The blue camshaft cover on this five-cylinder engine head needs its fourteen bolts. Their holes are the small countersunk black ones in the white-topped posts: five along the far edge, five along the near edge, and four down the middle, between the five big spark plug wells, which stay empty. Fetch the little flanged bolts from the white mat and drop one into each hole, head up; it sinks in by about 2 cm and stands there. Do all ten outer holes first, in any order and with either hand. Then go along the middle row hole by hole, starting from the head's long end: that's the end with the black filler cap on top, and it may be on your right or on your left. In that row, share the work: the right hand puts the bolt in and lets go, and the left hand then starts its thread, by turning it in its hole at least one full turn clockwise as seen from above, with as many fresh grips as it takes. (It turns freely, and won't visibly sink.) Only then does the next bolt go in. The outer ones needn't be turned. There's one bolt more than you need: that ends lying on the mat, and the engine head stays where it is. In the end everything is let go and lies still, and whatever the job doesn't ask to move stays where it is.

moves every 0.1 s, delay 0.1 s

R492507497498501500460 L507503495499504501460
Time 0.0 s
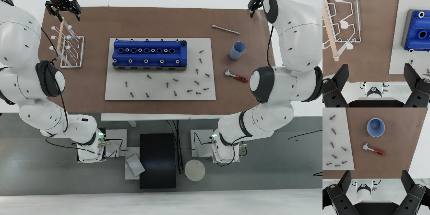C572 R617693426505599485600495502088e600648320 L385707432504599485600497503088e389649324

R484514494495502501460 L513506489498507503460
R474523489492503501460 L522509481497512505460
R465529485490504502460 L526511475496516507462
R461531483489504503471 L526511470496517508476
R459531481489505503480 L525509467497518508487
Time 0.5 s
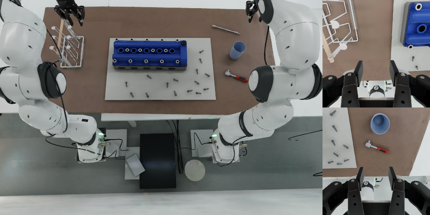C572 R611699424505598479600495501042e600649322 L392710430499598481600500493040e390649323

R459531480488505503491 L523509464497518508500
R461530480489506503500 L521508465497518508500
R461530480488506504500 L521509465497518508500
R461531480488506504500 L521509466497518508500
R462530480488505504500 L521510467497518508500
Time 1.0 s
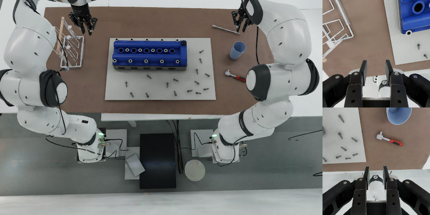C572 R598711419501594466600497496027e598649325 L404715420487597478596507473033e392648318

R461531480488505503500 L521510468497518509500
R460531480488506503500 L521510468497518509500
R461530480489506503500 L520509469497518508500
R462530480488506503500 L519509469497518508500
R463531480488505503500 L519509469497518508500
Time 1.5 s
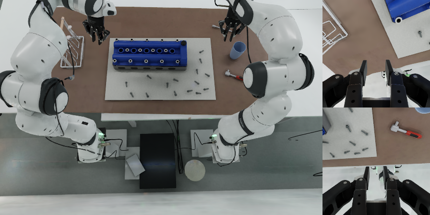C572 R585723414497589454600499492027e596651329 L415720411474594477587512453033e395648314

R464530481488505503500 L518508470497518508500
R464531482488506503500 L518508470497518509500
R464532482488506503500 L518508470497519509500
R465532483489506502500 L517508471497518509500
R465534484489506502500 L517508471497518508500
